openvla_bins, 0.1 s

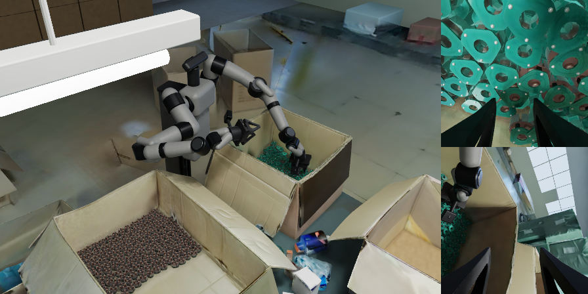R 143 -69 1607, 84 -14 53, 35 -62 -71, 47. L 420 119 2013, 22 70 68, -90 -13 42, 35. Base. Camera 2072, 0 -83 -56

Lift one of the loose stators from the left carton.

128 128 128 128 128 128 136 128 129 129 128 128 128 100 128 128 128
